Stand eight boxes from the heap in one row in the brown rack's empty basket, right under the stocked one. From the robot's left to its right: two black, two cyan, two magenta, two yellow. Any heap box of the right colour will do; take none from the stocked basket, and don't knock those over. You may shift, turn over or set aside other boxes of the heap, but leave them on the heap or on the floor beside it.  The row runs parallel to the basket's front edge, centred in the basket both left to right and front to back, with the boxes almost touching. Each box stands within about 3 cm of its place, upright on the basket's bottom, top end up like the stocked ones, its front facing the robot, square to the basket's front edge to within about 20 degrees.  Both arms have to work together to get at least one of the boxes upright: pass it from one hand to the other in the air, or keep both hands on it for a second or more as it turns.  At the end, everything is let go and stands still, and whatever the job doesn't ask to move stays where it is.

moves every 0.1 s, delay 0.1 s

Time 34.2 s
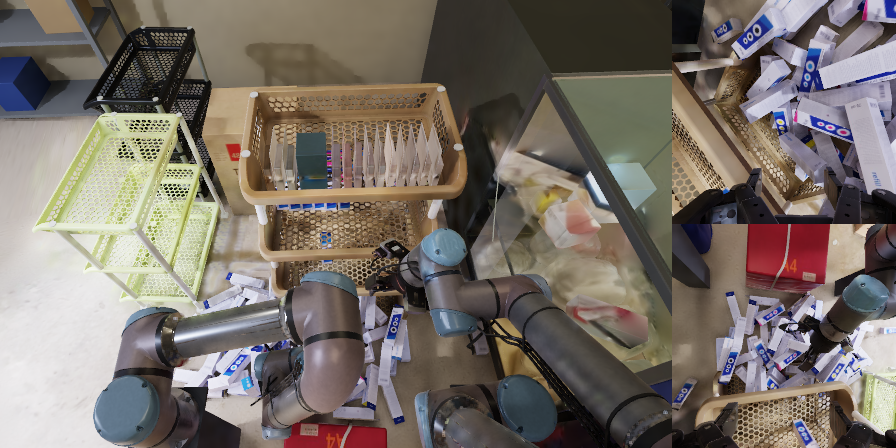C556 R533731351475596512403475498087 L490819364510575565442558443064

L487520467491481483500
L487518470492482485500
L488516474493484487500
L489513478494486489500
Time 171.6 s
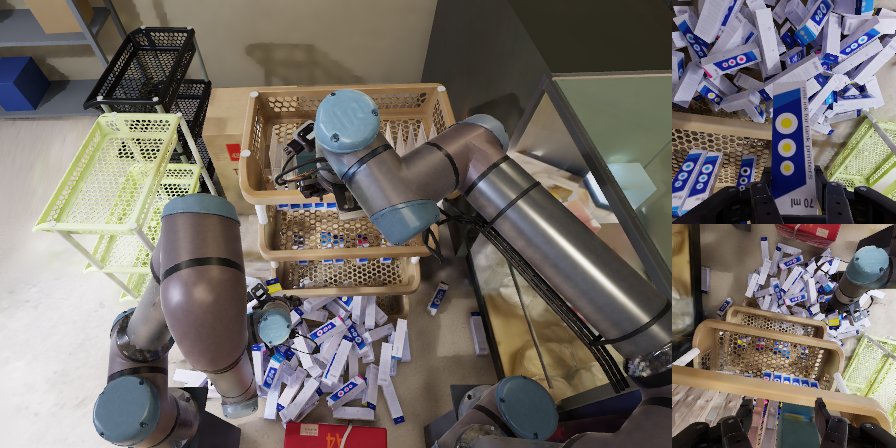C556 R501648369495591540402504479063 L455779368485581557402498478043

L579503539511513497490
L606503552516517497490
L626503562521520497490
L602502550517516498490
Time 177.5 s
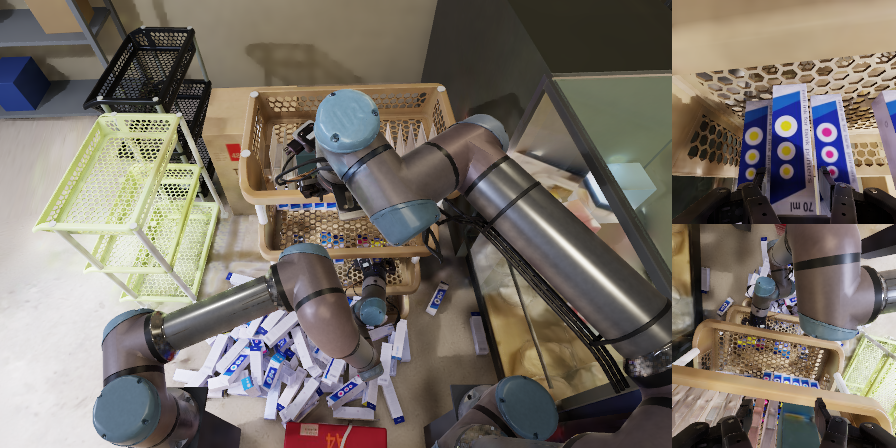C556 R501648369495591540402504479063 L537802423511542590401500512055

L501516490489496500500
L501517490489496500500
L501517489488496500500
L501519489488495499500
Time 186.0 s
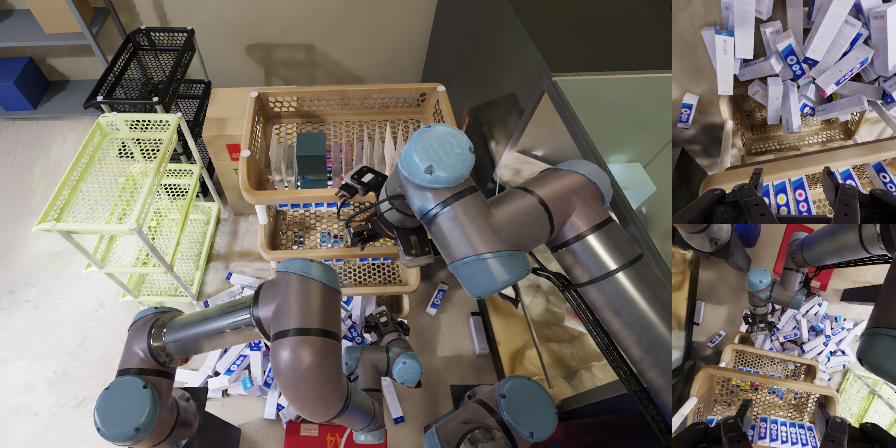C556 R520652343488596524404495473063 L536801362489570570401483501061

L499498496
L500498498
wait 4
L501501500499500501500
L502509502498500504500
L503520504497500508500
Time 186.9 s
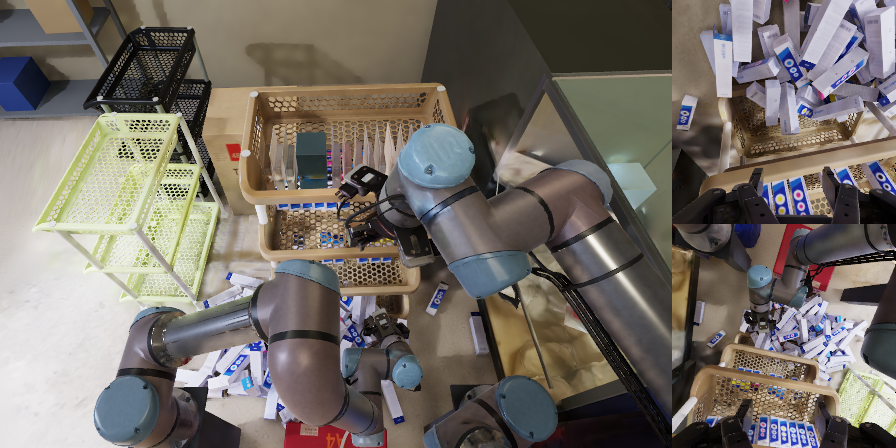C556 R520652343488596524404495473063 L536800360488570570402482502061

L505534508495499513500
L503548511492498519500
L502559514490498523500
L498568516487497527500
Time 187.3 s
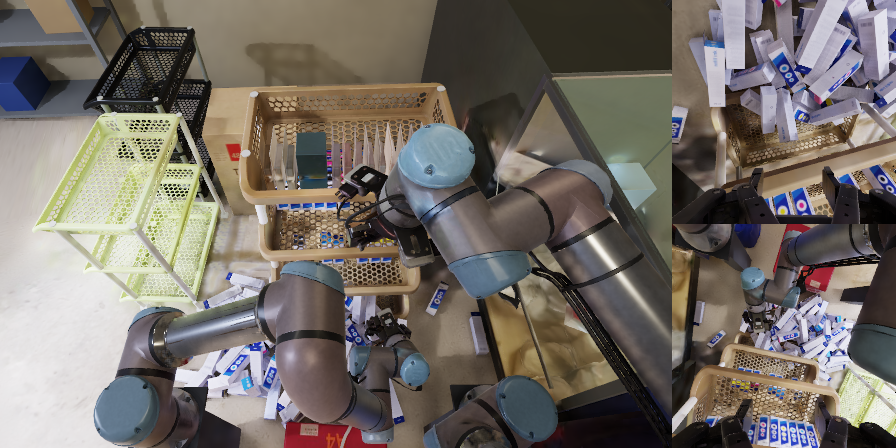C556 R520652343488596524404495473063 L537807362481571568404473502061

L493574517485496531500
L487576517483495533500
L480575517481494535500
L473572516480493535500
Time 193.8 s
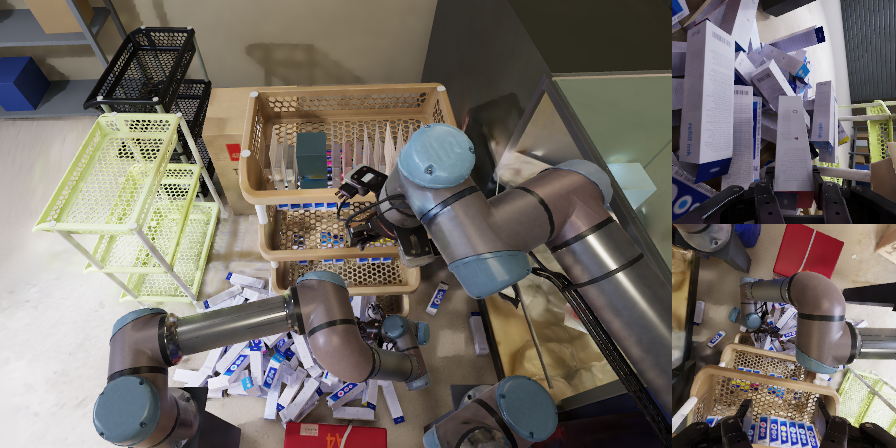C556 R520652343488596524404495473063 L505847369415548524456412521038

L505492499
L504495499
L503496500
L503497500
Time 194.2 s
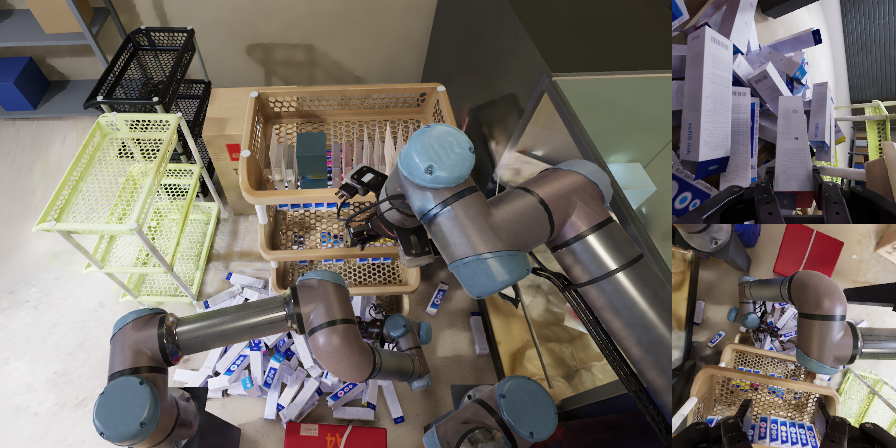C556 R520652343488596524404495473063 L506845369415548524456412521038

L502497500
L502498500
L502498500
L502498500
L502498500
L502498500
L502498500
L502498500
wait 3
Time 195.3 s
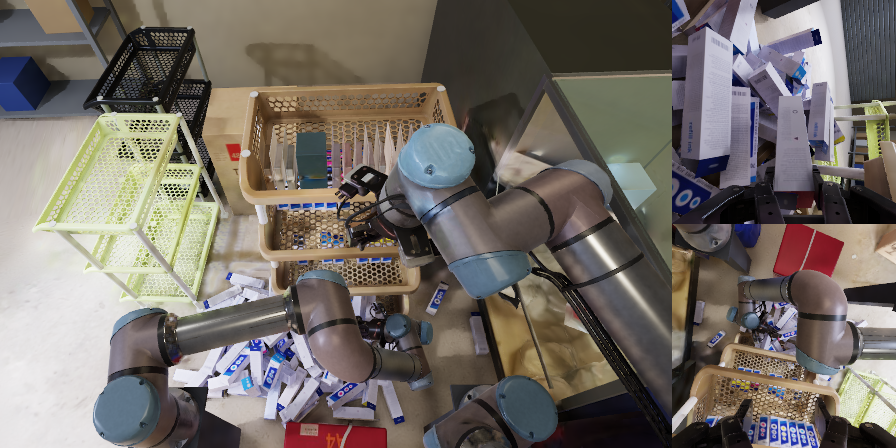C556 R520652343488596524404495473063 L506844369416548524456413520038

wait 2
L500496499501500500490
L501484496504502501490
L502465491508504501490
L502442485513507502490
L500420479517509502490
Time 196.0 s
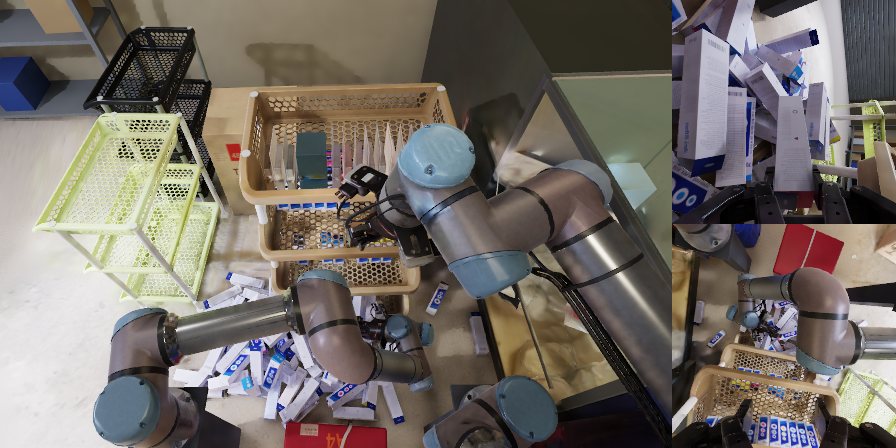C556 R520652343488596524404495473063 L507840368416547527457412518038

L496400474522512501490
L489385470525514500490
L481375468527516499490
L482403475521513499490
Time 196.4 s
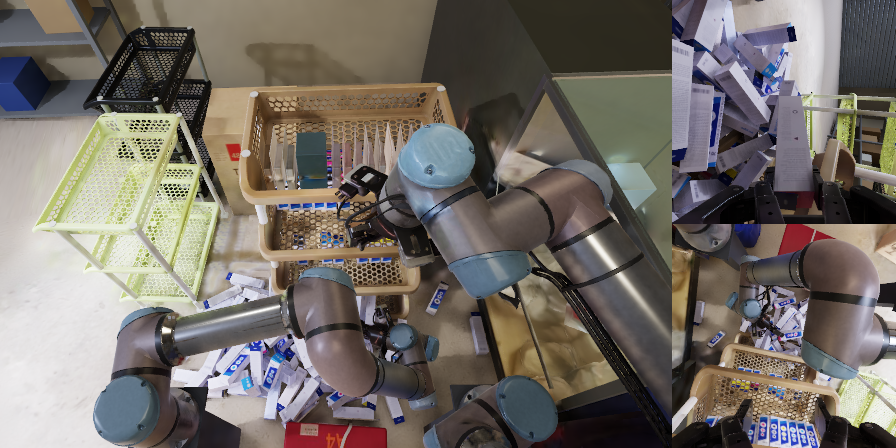C556 R520652343488596524404495473063 L506818362419541542458409507038

L476402476521514497490
L470403477521515496490
L463400478522517495490
L458402480522518494490
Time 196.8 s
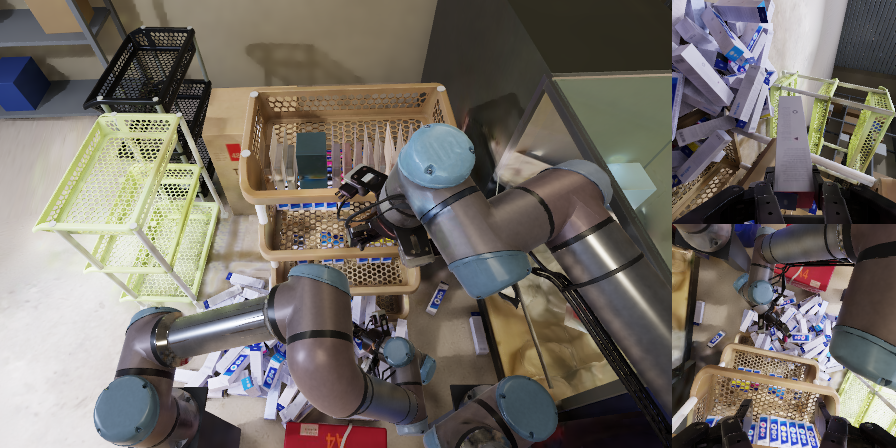C556 R520652343488596524404495473063 L501793356426533558456410495038

L457412483520517493490
L461427488517514494490
L470447492512511495490
L480466495508507496490
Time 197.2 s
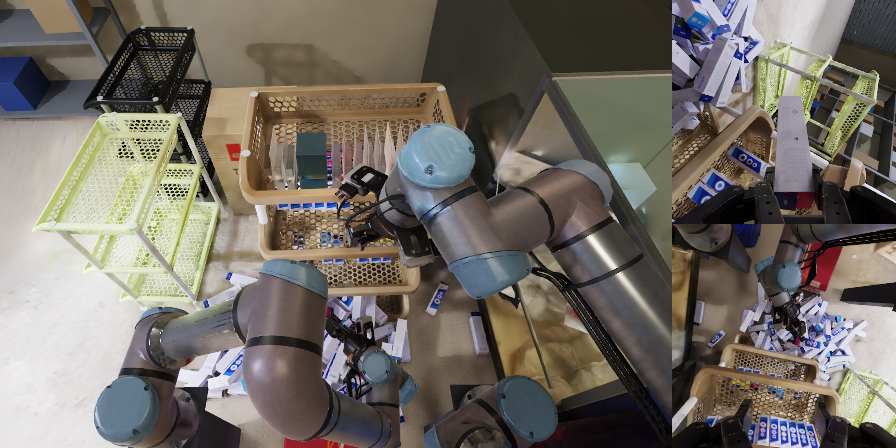C556 R520652343488596524404495473063 L491771352436526573450414487038

L488481497504504498490
L493490499502502499490
L497496500
L498498500
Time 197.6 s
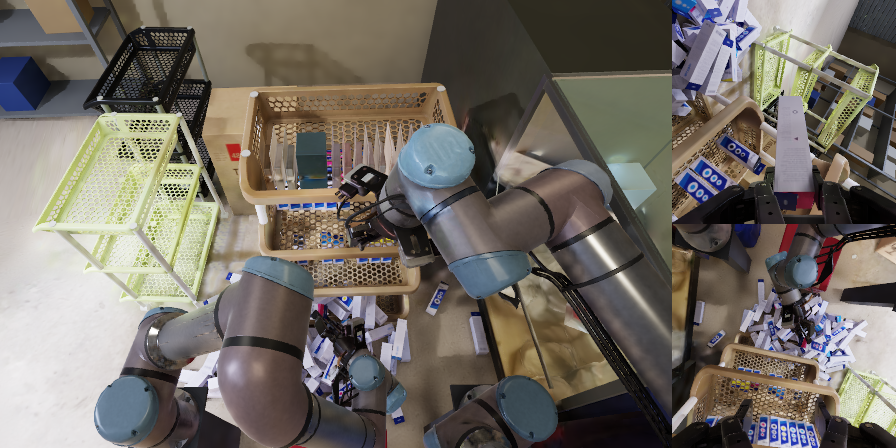C556 R520652343488596524404495473063 L487765351440524577447416485037

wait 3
R499501501
R497503503499502500500
R493507507499505501500
R489512511499508502500
R484517516499511502500
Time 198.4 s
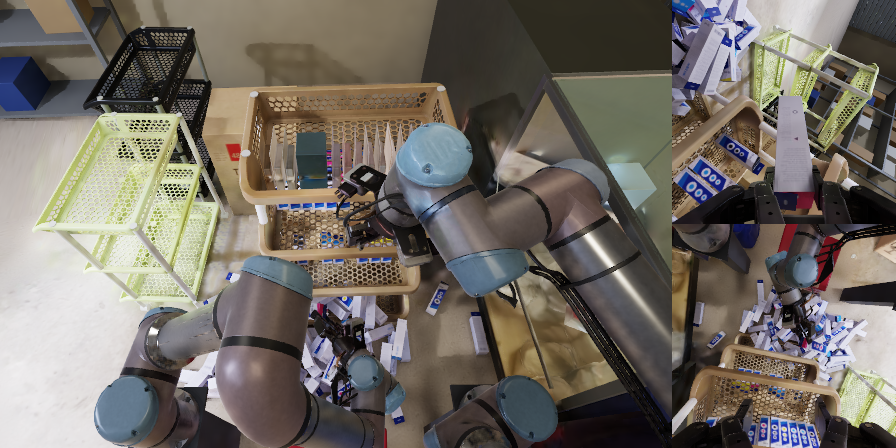C556 R519653344488596524403494474063 L487764351441524577447416485037

R479524520498515503500
R475530523497518504500
R471536526497521505500
R467542527497524505500
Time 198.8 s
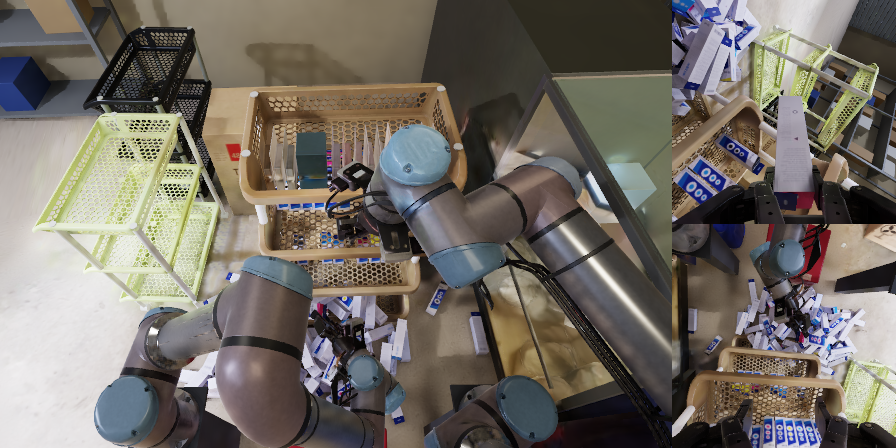C556 R515658349488596524401491486063 L487764351441524577447416485037

R463548528497527506500
R460554528496529506500
R458559526496531507500
R457565525496533507500
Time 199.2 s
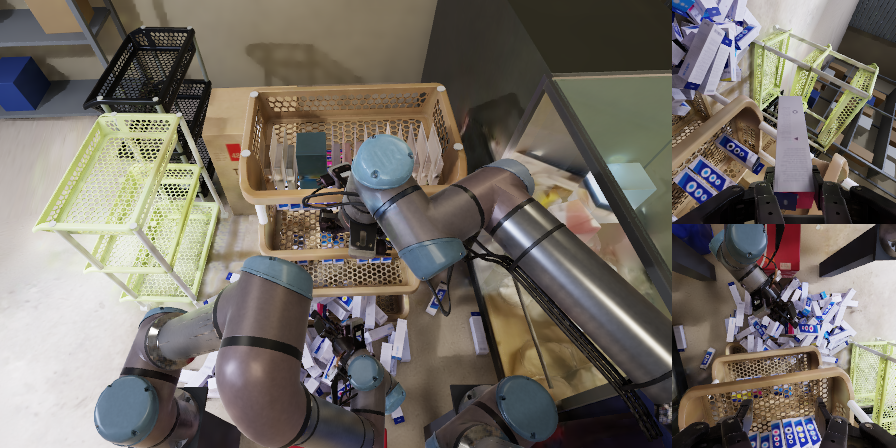C556 R506669356489596524401487508063 L487764351441524577447416485037

R456569522496535507500
R456574519496536508500
R456578515495537508500
R457581511495538508500
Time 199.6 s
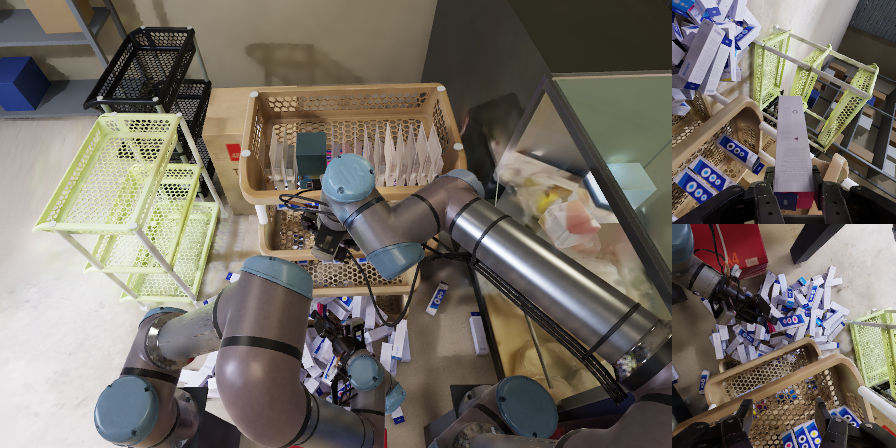C556 R496685362490597524409481536063 L487764351441524577447416485037

R459583507495538508500
R461585503496539508500
R464585498496539508500
R467585494496538508500
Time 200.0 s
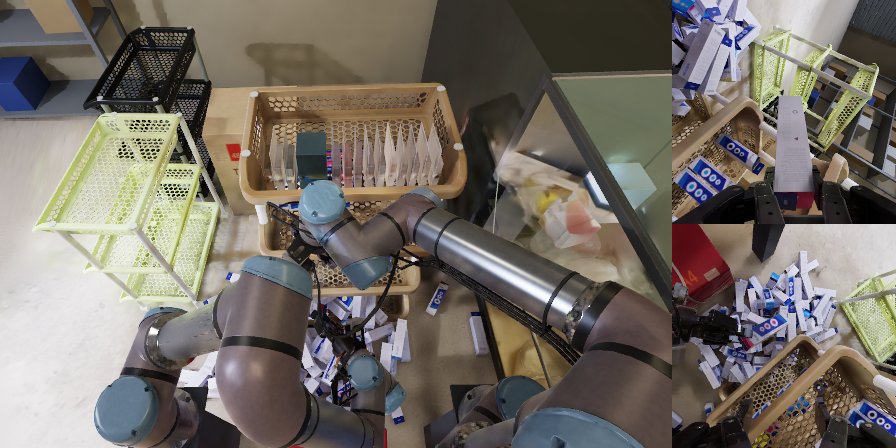C556 R486705365491597523426477563063 L487764351441524577447416485037

R470584490496538509500
R474582487497537508500
R477580484497536508500
R480576482497534508500
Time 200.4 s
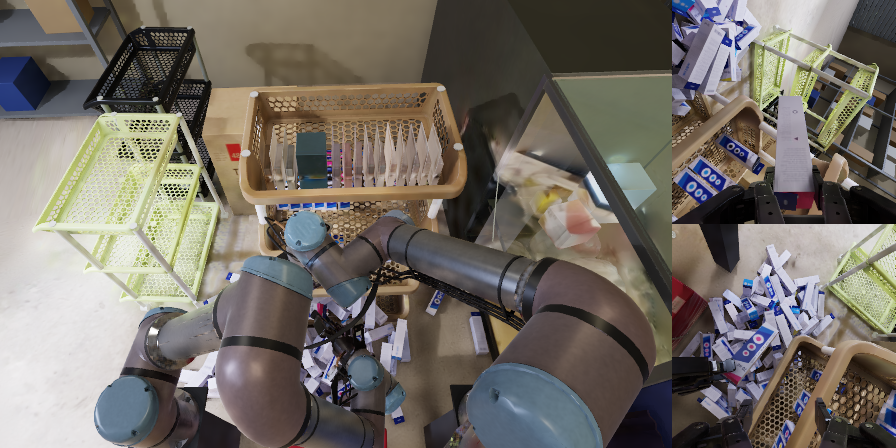C556 R478725364491597524452475584063 L487764351441524577447416485037

R484572481497532508500
R487568480497530507500
R490562480497528507500
R492557480498526506500
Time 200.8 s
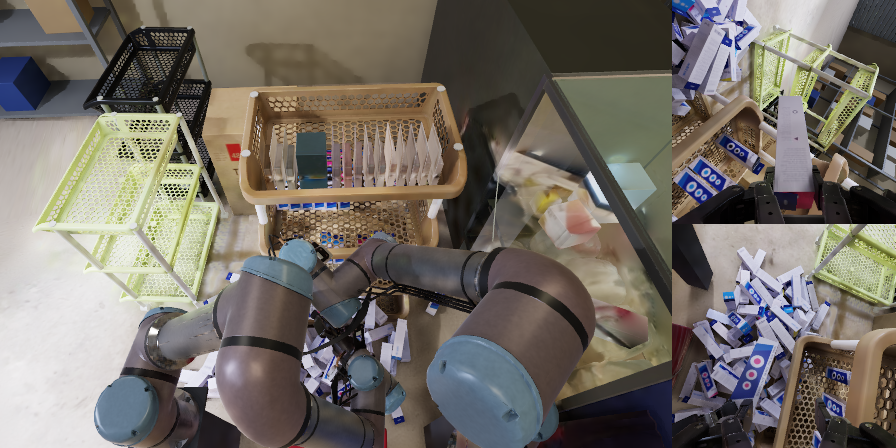C556 R474742359491597524478475594063 L487764351441524577447416485037

R494550481498523505500
R496543482498520504500
R497536484499517504500
R498528487499513503500
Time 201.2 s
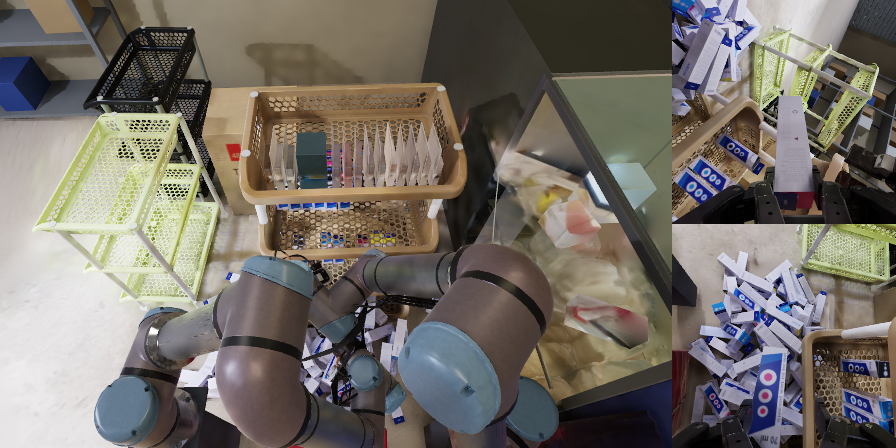C556 R472755355492597524498476597063 L487764351441524577447416485037

R499520491499510502500
R500513494500506501500
R500508496500504501500
R500504498
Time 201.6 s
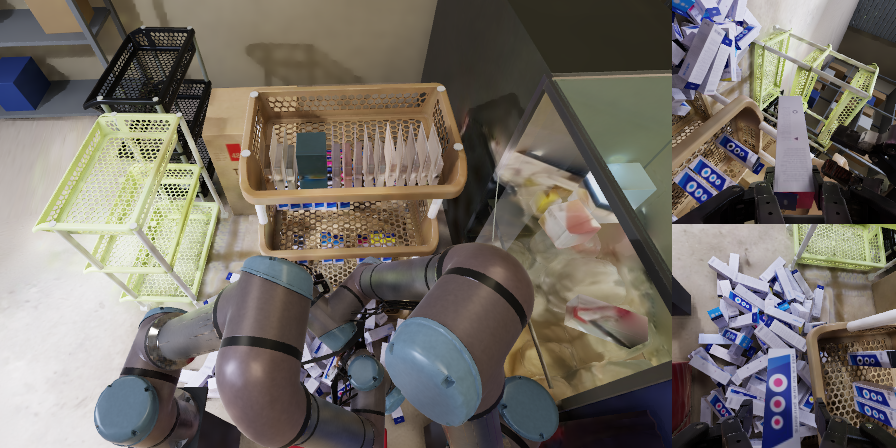C556 R472760353492597524508477597063 L487764351441524577447416485037

R500502499
hold
hold
hold
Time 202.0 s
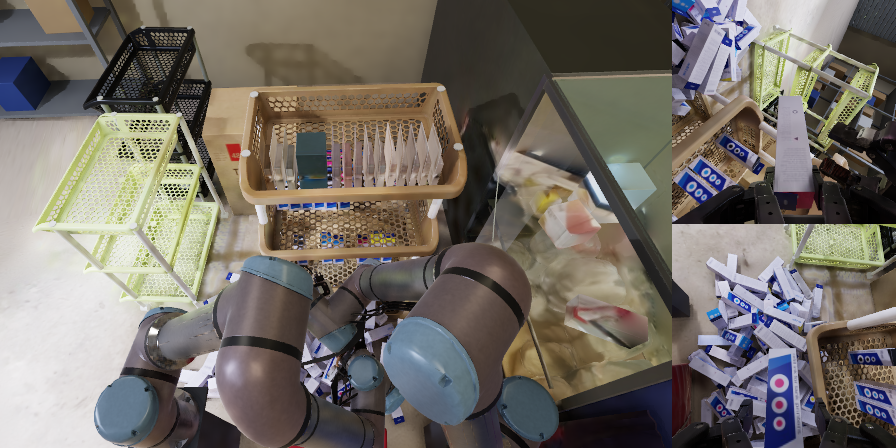C556 R472761353492597524509477597063 L487764351441524577447416485037

R499507500
R497512502499499500500
R495517503
R494520504
R493521506499498500500
R494517505
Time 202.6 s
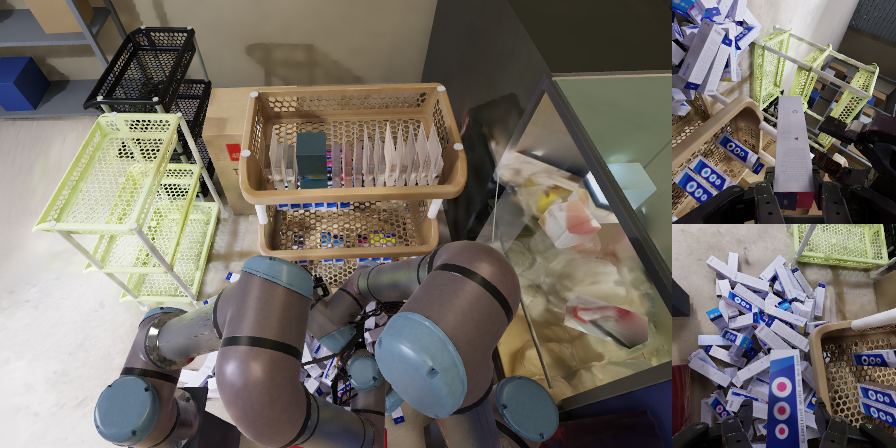C556 R471765353492597523509477597063 L487764351441524577447416485037

R495517505
R496518506
R496520506
R497516505
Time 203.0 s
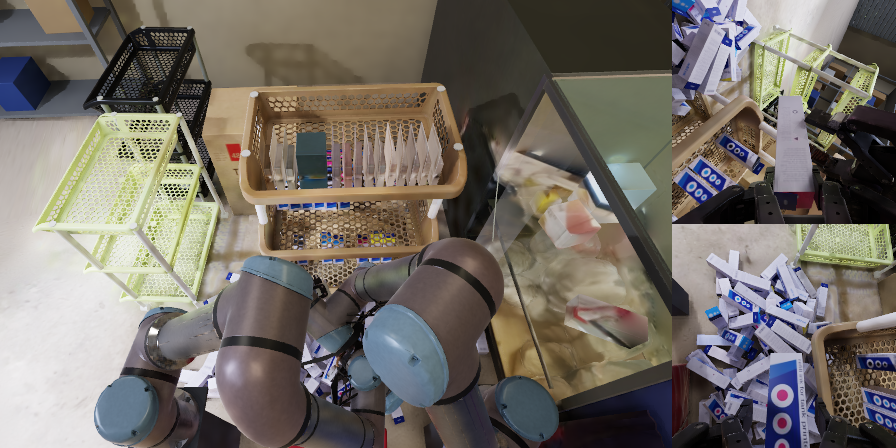C556 R470769354492597523508478597063 L487764351441524577447416485037

R498514505
R498512504
R498509504500500501460
R498507503500500501460
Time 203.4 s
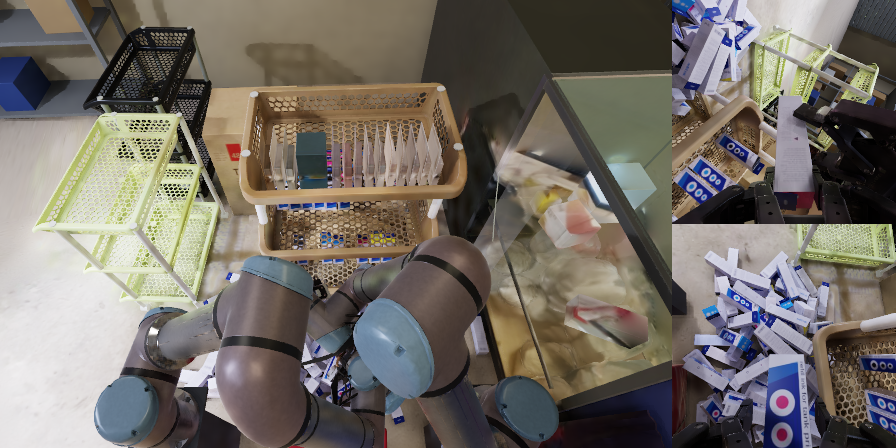C556 R470773355492597523508478597063 L487764351441524577447416485037

R499504503500500501460
R499502502
R499501502500500500460
R500501501500500500460
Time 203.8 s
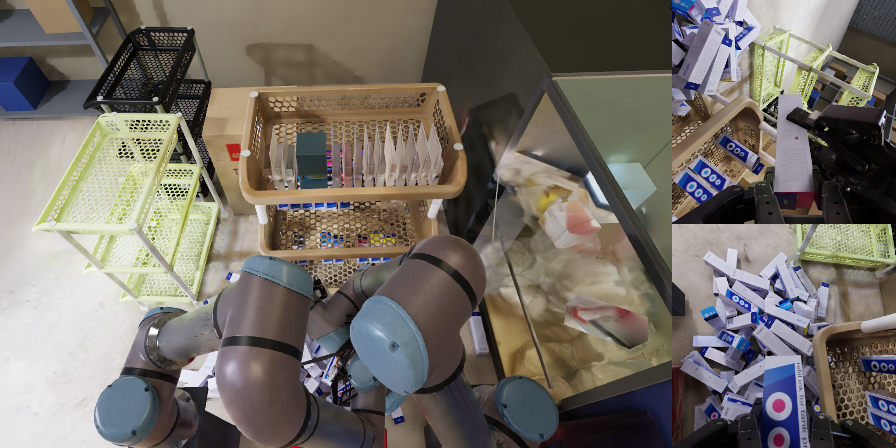C556 R469774355491597523508478597041 L487764351441524577447416485038

R500501501500500500460
R500500501500500500460
L500500500500500500522
L500499500500500500522
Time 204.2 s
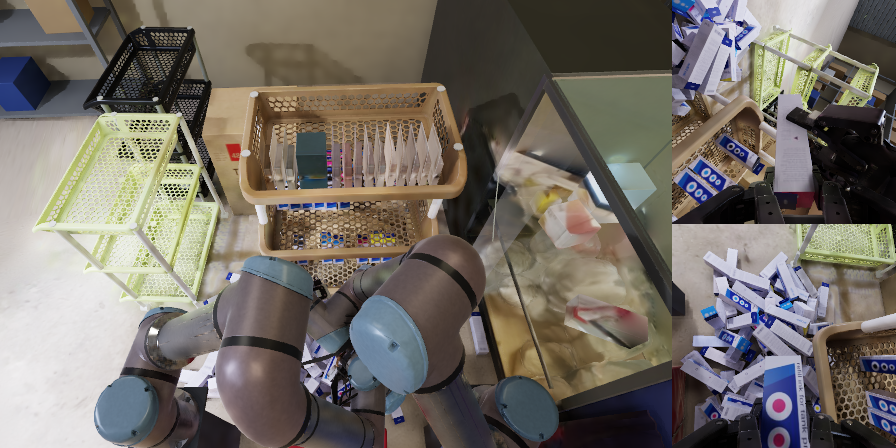C556 R469774355491597523508478597041 L487764351441524577447416485038

L500499500500500500522
L501499500500500500522
R499499501 L501499499500500500517
R499499501 L501498499
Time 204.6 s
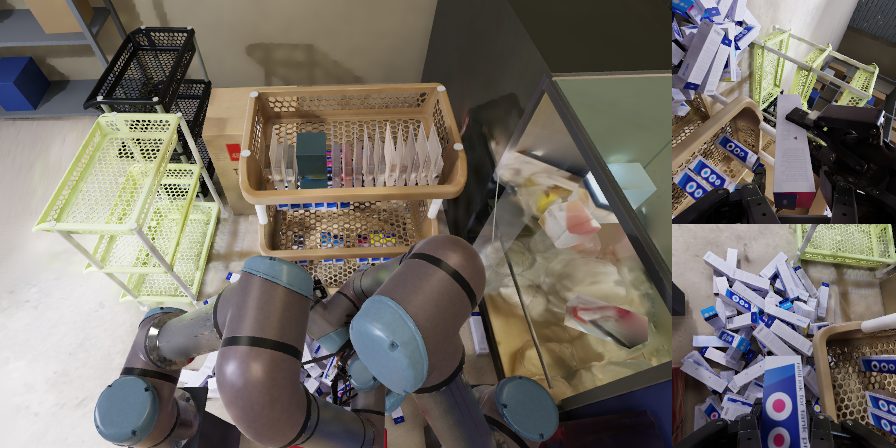C556 R469774355491597523508478597040 L487764351440524577447416485058

R497495504 L503494497
R495492506 L505489494
R493489508 L507484492
R491486510 L509481490
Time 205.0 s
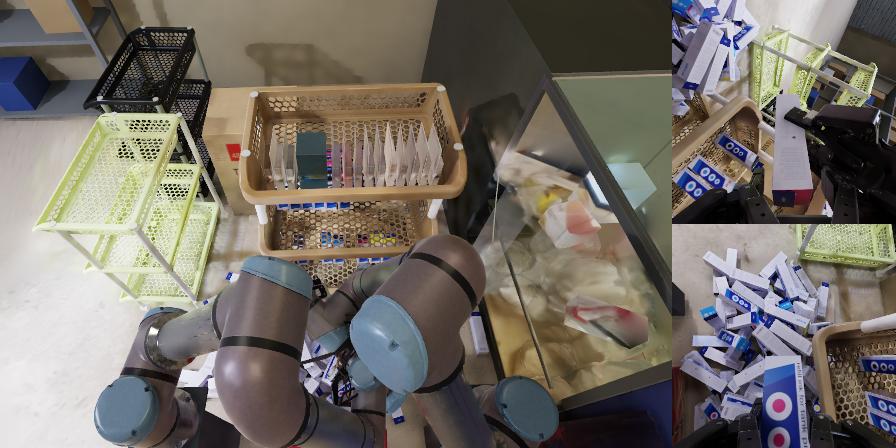C556 R469774356491597523508478597040 L487763350440523577448416485059

R492487508 L508484491
R492487509 L508483491
R492487509 L508483491
R492486510 L508481490
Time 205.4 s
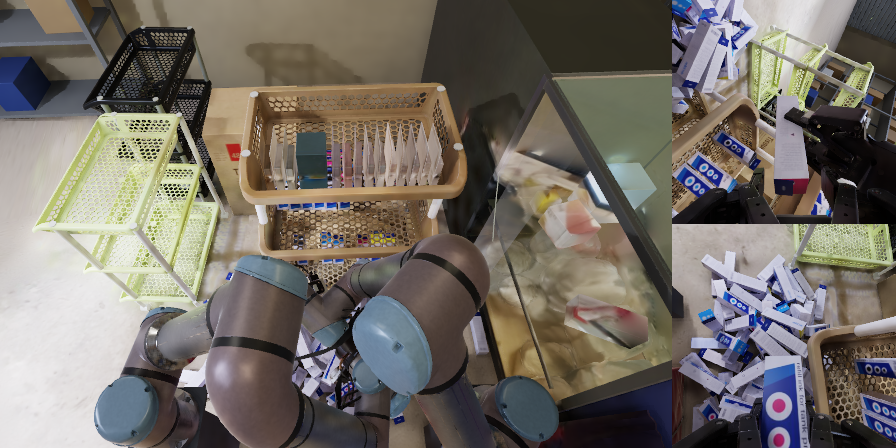C556 R467771358491597523508478597040 L489759348440523577448416485059

R491485510 L509480490
R492486509 L508481490
R493489507 L506486493
R495492505 L504491495
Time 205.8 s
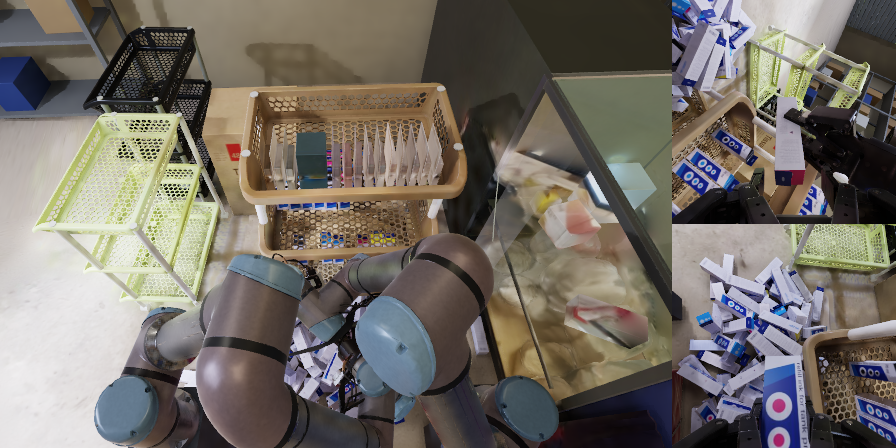C556 R466768360491597523508478597040 L491755346440523577448416485059

R497495503 L503495497
R498496502 L502497498
R499497501 L501498499
R499498501 L501499499
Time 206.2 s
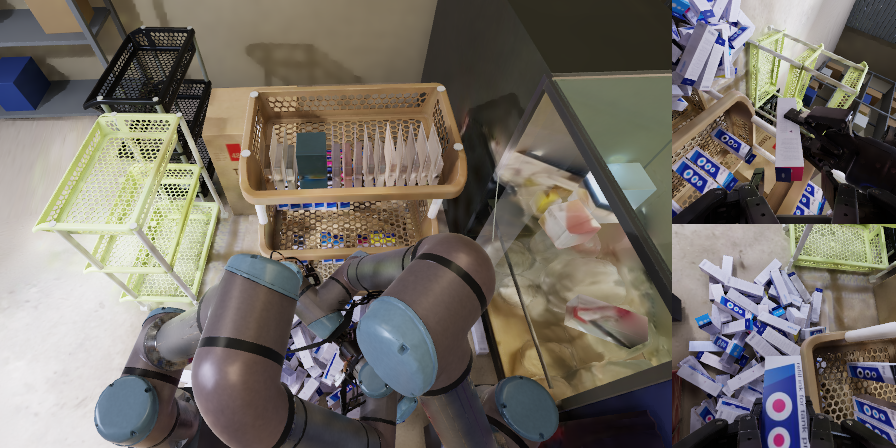C556 R465767361491597523508478597040 L491753345440523577448416485059

R499498500
R499498500
R499498500
R499498500
R499498500
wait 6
L493500496500499500500
L476500483499495500500
L450499466497489500500
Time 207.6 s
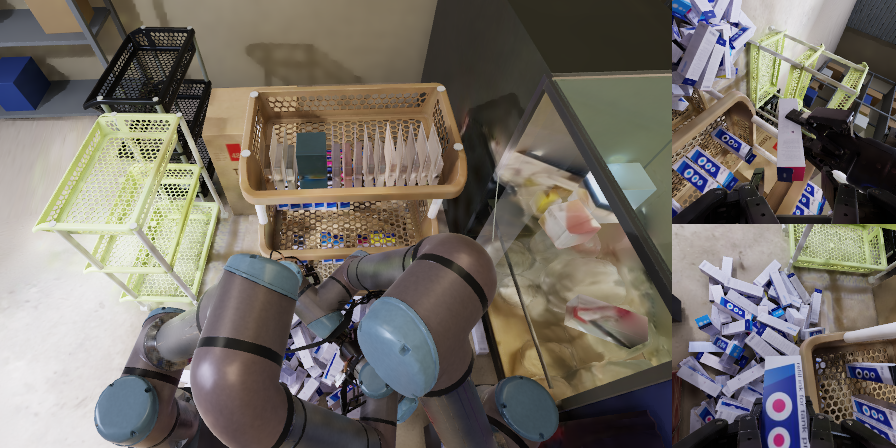C556 R465766361491597523508478597040 L491753345440524577447416485059

L422498447495483500500
L398496430494477501500
L414496442495481501500
L404495436495478501500
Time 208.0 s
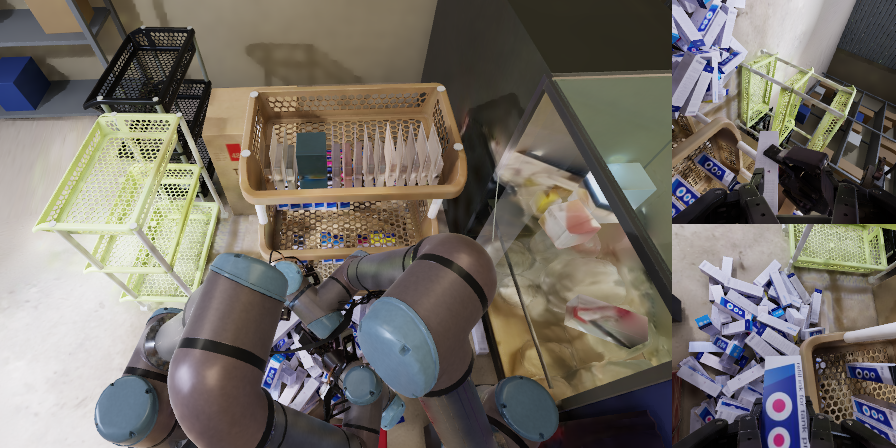C556 R465766361491597523508478597040 L475752334431526568449416481059

L400493434496477502500
L396492432496475502500
L402491436496476502500
L421492449497481502500
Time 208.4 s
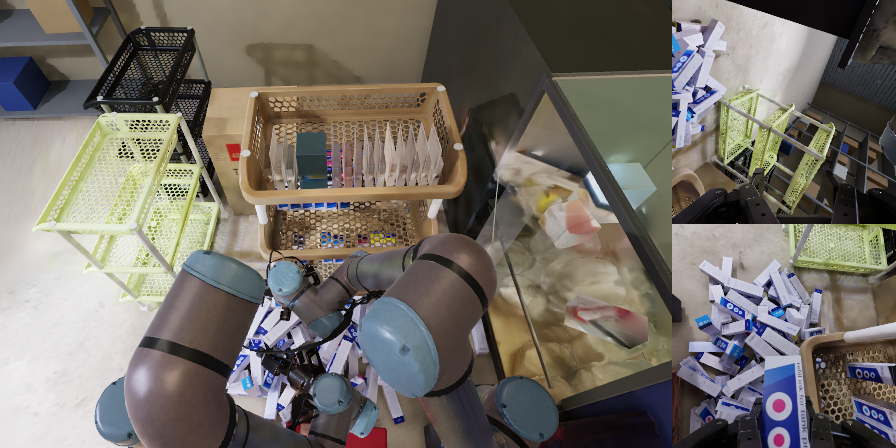C556 R465766361491597523508478597040 L451751319420528553454414476059

L447494466498487502500
L468497480499492501500
L483498490500496501500
L491499496
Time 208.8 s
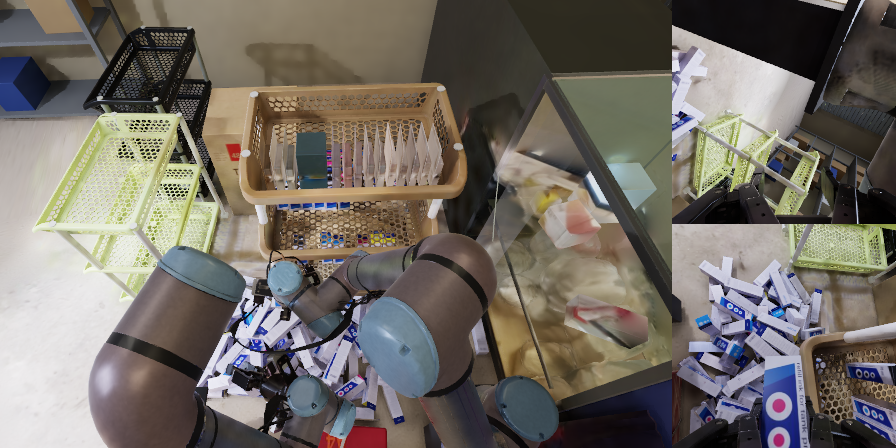C556 R465766361491597523508478597040 L436749310413528541459413472059

L496499498
L498500500
hold
hold
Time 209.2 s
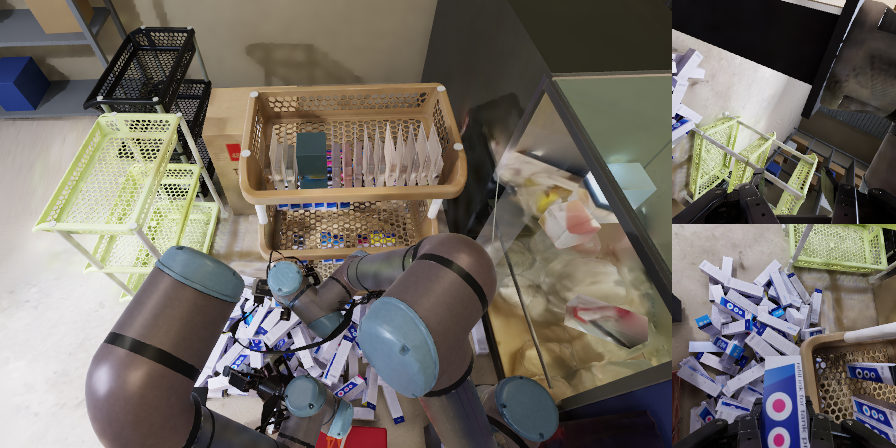C556 R465767361491597523508478597040 L435749309413527540459413471059

R500501501
R502503504501498499490
R503506507503495498490
R506510512505491496490
R509514517508487495490
R512519521510483493490
R516522524512479491490
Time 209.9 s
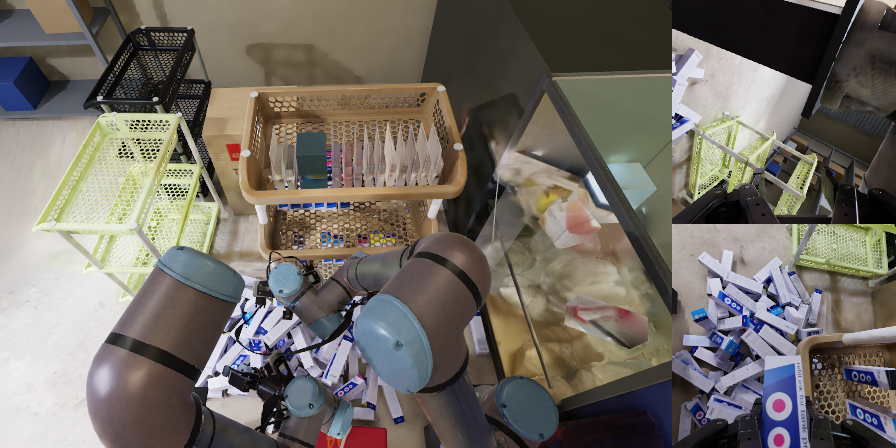C556 R466769364492596526501474597040 L435749309413527540460413471059

R519525527513476489490
R522527530514474487490
R526528531515472484490
R529529532516471482490
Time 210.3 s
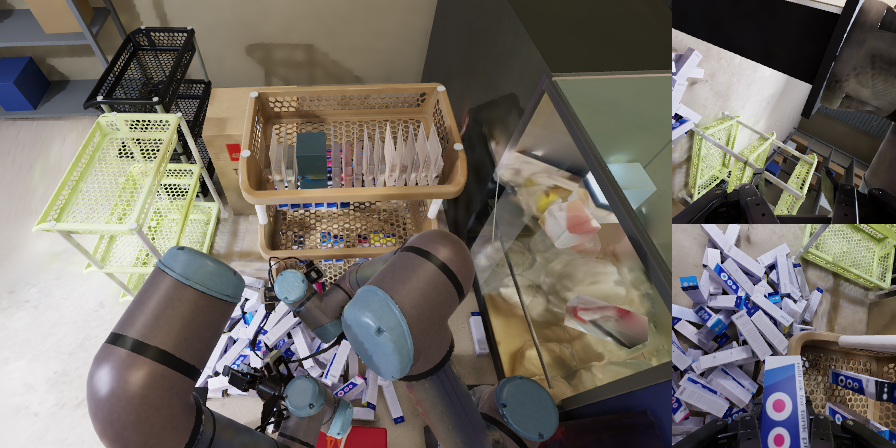C556 R470774370494594534480465591040 L434749309413527540460413471059

R532528532517470480490
R535527531517470478490
R538526529517470476490
R540524527516470475490
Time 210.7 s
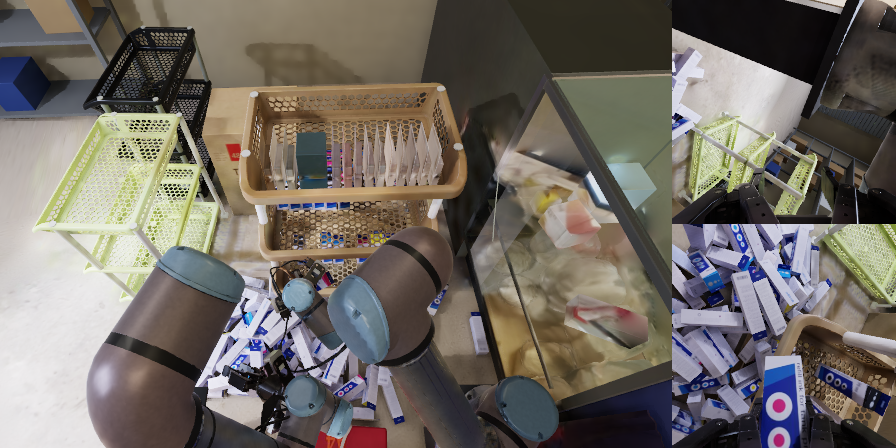C556 R477781377499589546452459578040 L434749309413527540460413471059

R542522524516471473490
R544520522515472472490
R544518519514474472490
R545516516513476472490
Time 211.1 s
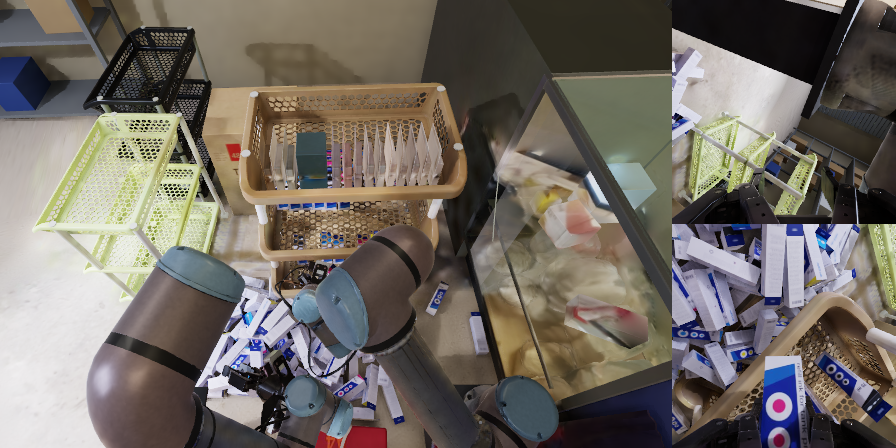C556 R487787383505582558426464557040 L434749309413527540460413471059

R544513513511478472490
R543511511510480473490
R540509508509482474490
R537507506508484476490
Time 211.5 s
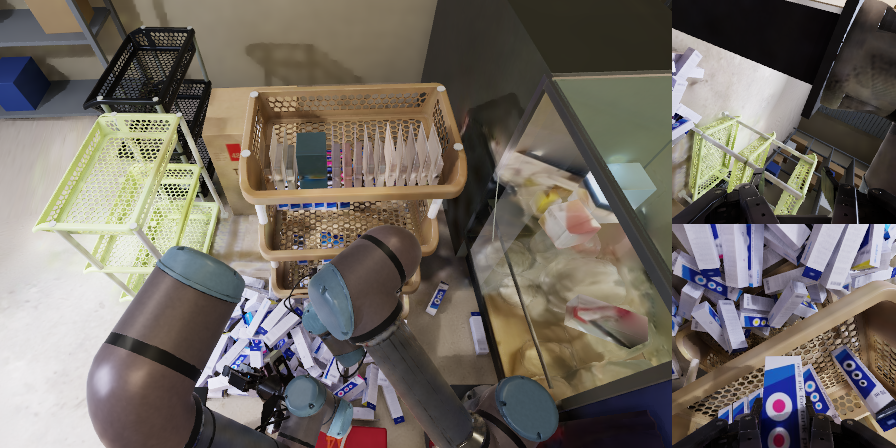C556 R497790386511574566410479539040 L434749309413527540460413471059

R534505504506487478490
R529504503505489481490
R524502502504492485490
R518502501503494489490
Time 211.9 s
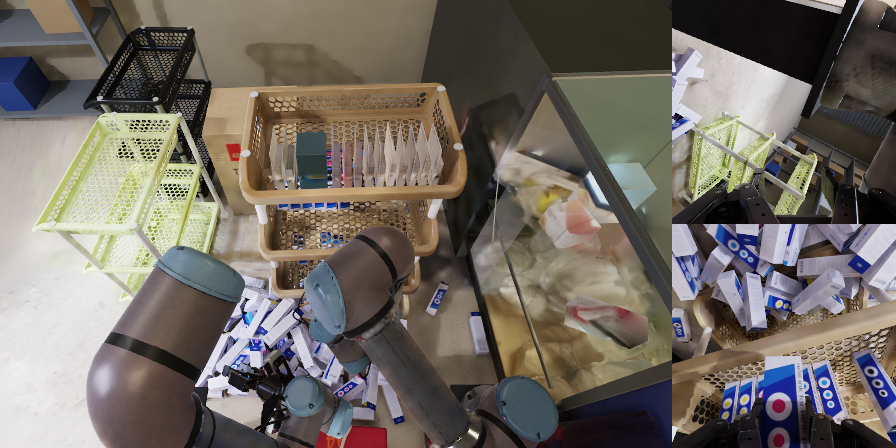C556 R505792387516568572404495527040 L434749309413527540460413471059

R512501500502496493490
R507501500501498496490
R504500500
R502500500
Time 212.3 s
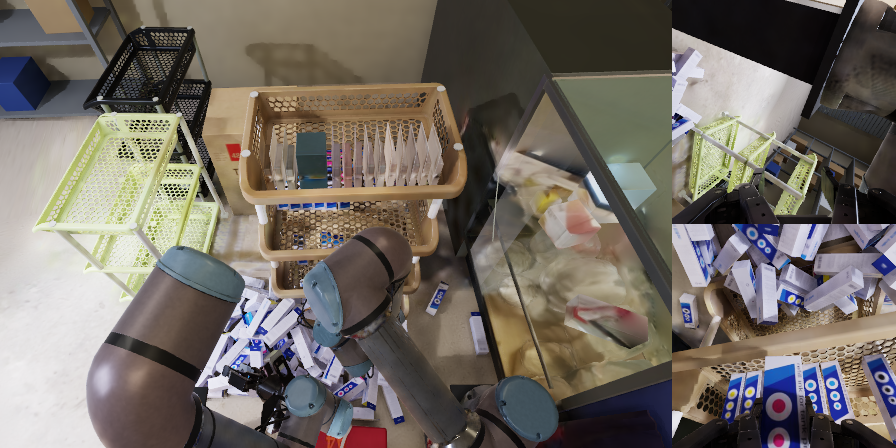C556 R509792387518565574403501523040 L434749309413527540460413471059

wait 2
R501502504500499500490
R501506514501497501490
R501511528502493501490
R501515544504489502490
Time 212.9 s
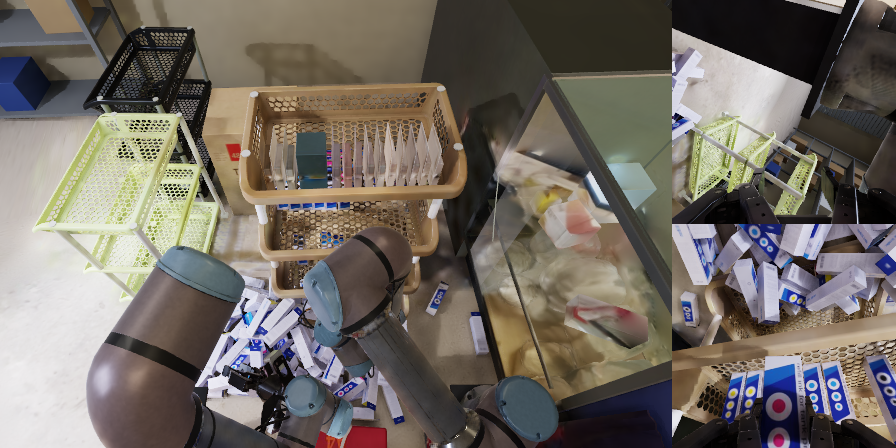C556 R509793388517565574402501522040 L434749309413527540460413471059

R503517555507485502490
R507517562510483501490
R511514561513482499490
R514510554514483498490
